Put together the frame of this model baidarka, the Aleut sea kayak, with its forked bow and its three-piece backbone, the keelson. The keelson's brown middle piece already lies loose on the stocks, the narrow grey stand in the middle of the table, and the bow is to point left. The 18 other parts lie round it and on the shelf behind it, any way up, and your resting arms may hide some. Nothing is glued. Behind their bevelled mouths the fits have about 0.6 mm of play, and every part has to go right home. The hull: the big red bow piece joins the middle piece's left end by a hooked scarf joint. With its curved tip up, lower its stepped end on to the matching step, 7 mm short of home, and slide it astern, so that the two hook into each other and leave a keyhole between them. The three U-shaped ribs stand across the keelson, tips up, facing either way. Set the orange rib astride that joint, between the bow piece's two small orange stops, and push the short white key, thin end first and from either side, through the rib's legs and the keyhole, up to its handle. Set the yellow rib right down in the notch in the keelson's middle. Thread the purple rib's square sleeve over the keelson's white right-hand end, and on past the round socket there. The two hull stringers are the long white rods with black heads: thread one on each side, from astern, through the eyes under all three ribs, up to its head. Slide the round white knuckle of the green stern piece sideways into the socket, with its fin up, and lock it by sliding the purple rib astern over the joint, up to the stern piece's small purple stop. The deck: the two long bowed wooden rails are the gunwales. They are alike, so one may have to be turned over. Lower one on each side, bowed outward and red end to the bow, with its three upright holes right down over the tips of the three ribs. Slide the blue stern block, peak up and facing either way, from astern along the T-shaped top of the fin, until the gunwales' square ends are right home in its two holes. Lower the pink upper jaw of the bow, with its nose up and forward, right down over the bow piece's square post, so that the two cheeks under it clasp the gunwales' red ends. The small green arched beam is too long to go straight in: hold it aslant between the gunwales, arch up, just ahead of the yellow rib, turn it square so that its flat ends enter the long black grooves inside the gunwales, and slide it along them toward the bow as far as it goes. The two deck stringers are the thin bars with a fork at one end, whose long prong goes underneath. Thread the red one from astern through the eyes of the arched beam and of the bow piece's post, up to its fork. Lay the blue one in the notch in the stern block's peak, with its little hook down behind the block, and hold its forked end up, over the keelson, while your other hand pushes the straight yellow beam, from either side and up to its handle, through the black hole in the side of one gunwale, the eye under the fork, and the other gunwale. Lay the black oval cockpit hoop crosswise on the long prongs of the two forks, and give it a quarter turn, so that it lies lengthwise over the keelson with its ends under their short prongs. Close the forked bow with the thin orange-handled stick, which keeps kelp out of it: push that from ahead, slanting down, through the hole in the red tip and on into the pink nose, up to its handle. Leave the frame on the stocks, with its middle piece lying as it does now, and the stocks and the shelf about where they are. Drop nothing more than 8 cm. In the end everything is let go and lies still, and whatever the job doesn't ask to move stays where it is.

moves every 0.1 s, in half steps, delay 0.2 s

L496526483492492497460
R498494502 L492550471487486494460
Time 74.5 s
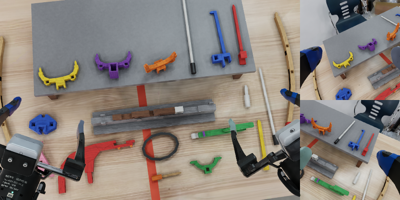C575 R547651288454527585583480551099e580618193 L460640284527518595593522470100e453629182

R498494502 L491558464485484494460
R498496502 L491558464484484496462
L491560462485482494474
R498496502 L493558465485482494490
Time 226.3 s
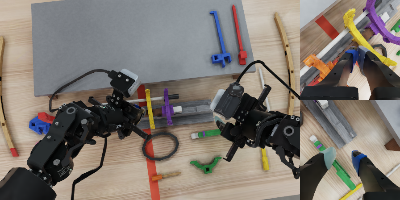C575 R541687292461583541552484584026e592613238 L497691295557576530576465445000e446632234

R551514478494538503500 L498506498
R551512478494538503500 L498506498
R550512476493538505500 L498504498
R551512478495538505500 L498504498
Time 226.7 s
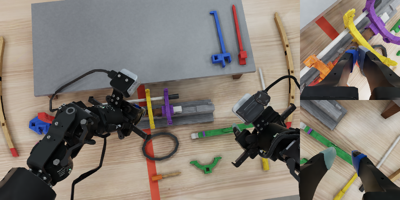C575 R551689288471584546573489567026e595610233 L497691295557576531576465445000e446632234

R551514478493536505500 L498504498
R553514479494536503500 L498504498
R553512479496538503500 L498504498
R536508485496524501500e503498480 L498504498
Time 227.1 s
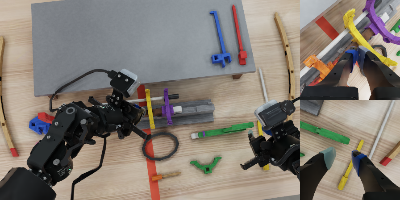C575 R560691283479585548588495546026e597608230 L497691295557576531576465445000e446632234

R532508488496518499500e502500482
R532508490498522502500 L498502498
R530510486496522503500
R523506491498516502500
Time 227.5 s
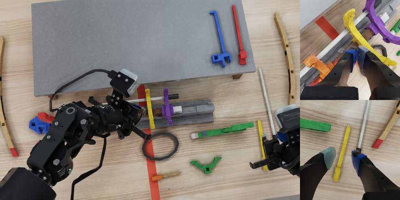C575 R568693280487586549595498530026e597607227 L497691295557576531576465445000e446632234

R518508498500512500500
R516512498498510500500
R514514498498510500500
R510514497498508500500
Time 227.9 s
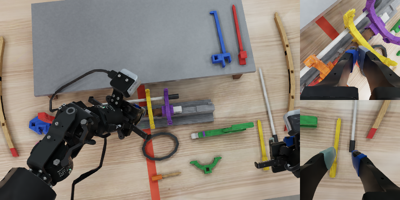C575 R572694279490587549598500520026e598607226 L497691295557576531576465445000e446632234

R510514497500508502500
R510512499500510502500
R506508499500506500500
R502504500
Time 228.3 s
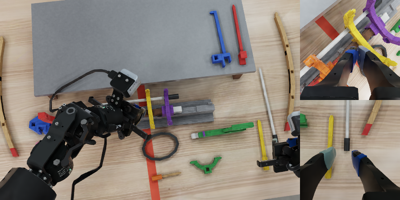C575 R574697278493587548599500515026e597608225 L497691295557576531576465445000e446632234

Re497508490
Re497508490
R498504498
R499504496
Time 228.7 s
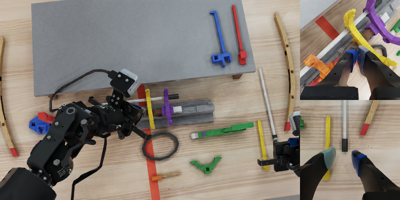C575 R574697279493587549599500513026e597609224 L497691295557576531576465445000e446632234

hold
L500500500
hold
L500498500
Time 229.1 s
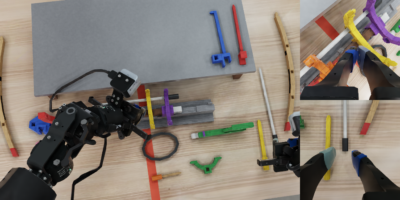C575 R574697278493587549599500513026e596609224 L497691295557576531576465445000e446632234

hold
hold
hold
R502514502 L500500500
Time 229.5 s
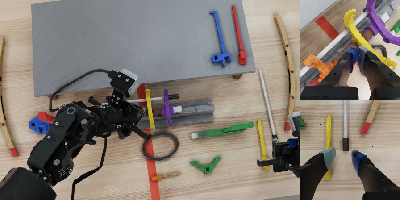C575 R574697278493587549599500513026e596610224 L497691295557576531576465445000e446632234

R501524504
R501524506498500502500
R501516508 L500502500
R501512508
R499514508
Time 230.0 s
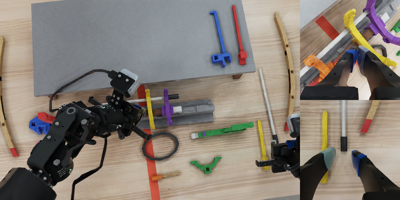C575 R575702278493588548599501513026e595613224 L497691295557576531576465445000e446632234

R497514510
R497512510 L498500500
R499512510
R499508508502500500474
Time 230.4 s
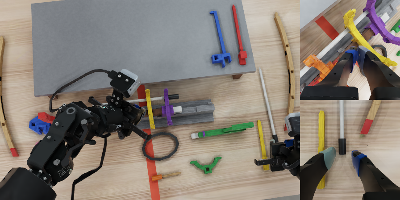C575 R575704279493588547599501513026e593615224 L497691295557576531576465445000e446632234

R497502506502500500474
R496498503502498500487
R496498503500498500491 L500498500
R496500501500498500491
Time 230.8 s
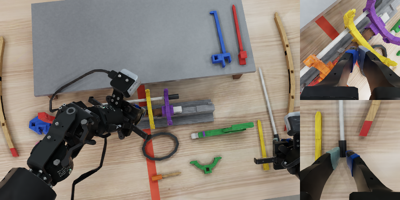C575 R575706280494588548599500512011e592617225 L497691295557576531576465445000e446632234

R496500501500500502491
R496498501
R496498501
L500500500
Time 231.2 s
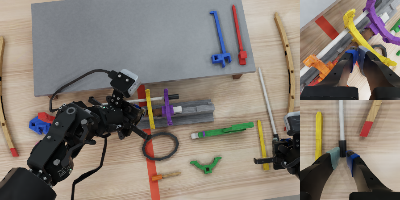C575 R575706280494588548599500513011e593616225 L497691295557576530576465445000e446632234

hold
R500468500 L500502500
R500438498
R504410497504496497491 L500504500
R503402494504494497491 L500504502
R499424496511482493491 L500504500
R498448502522472489491
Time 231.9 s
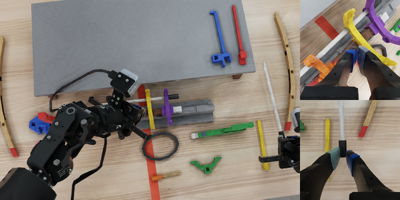C575 R575694279494587548599500513011e597607225 L497691295557576530576465445000e446632234

R499464496522472487491e508466497 L500502500
R501466494520472486491e508466501 L500500500
R500464502522470489491
R501462504522468487491
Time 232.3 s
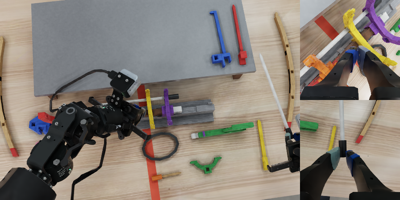C575 R575683280490581558595491529011e601596225 L497691295557576530576465445000e446632234

R500464502520468486491
R498464502518468488491
R495466505516466488491 L500502500
R495466509516466488491
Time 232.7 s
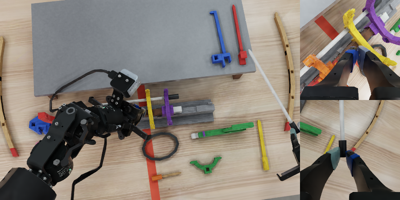C575 R574675282483572567585477547010e602589228 L497691295557576530576465445000e446632234

R492470515516466488491 L500504500
R491474519514464488491 L500504500
R490482529514464488491
R493488539514466488491
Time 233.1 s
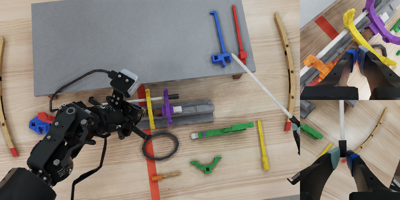C575 R573669284471567569570465563010e602584231 L497691295557576530576465445000e446632234

R492498543514468488491 L498502500
R493508541512466487491
R495520536512468487491
R500526534511470489491 L500500500
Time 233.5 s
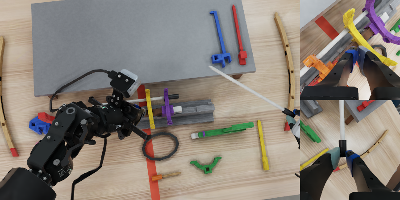C575 R570669289459565563547456576010e601588230 L497691295557576531576465445000e446632234

R499532526508468489491
R499532522506468489491
R498536516502468486491
R496538514502468486491
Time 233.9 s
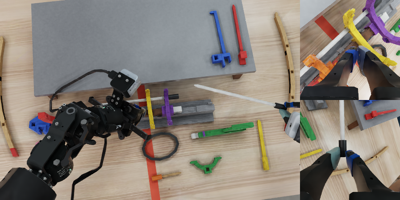C575 R568675294450566555522448583010e600601227 L497691295557576530576465445000e446632234

R488540513500468486491
R487540508498472488491
R489524509499484494491
R491518505
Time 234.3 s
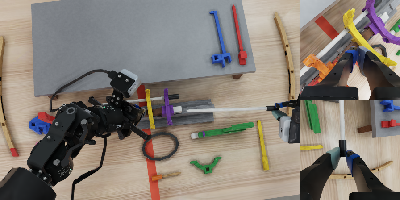C575 R567683296445572542496448585010e596609231 L497691295557576530576465445000e446632234

R488518502
R486522498 L498502500
R490516501
R496514501
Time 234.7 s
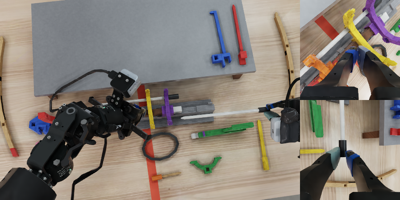C575 R564687296444574539492449585010e593613233 L497691295557576530576465445000e446632234

R496512501
R494512501
R494512501
R496508503
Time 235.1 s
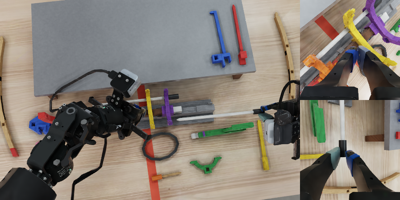C575 R562690296444574539492449585010e592615234 L497691295557576530576465445000e446632234

R500504502
R504500503 L500500500
R504500503
R504500503
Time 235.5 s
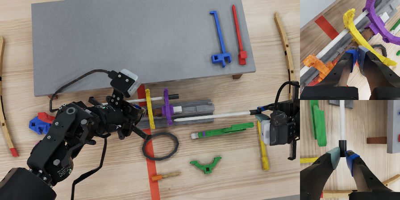C575 R561692296444573539492449585010e591616234 L497691295557576530576465445000e446632234

L500498500
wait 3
R494500501498498498491
R488498500494496497491 L500500500
R488498500494496497491
R490498501
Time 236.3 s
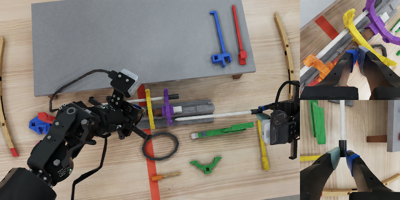C575 R562692296445575538491449586010e591616234 L497691295557576530576465445000e446632234

R496500499 L500502500
R496500499
R496500499
hold
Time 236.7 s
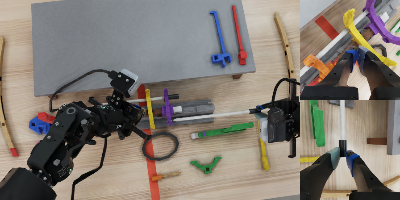C575 R561692296446576536489451586010e591616235 L497691295557576530576465445000e446632234

hold
L500500500
hold
R494500499
R488500498 L500498500
R486500498
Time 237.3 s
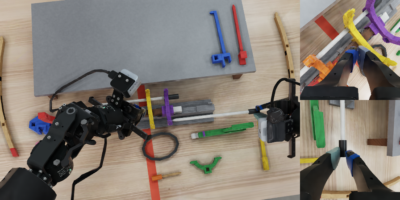C575 R560692296446576536489451587010e591616235 L497691295557576530576465445000e446632234

R486500496
R484500496
R482500496 L500500500
R479500493 L500502500
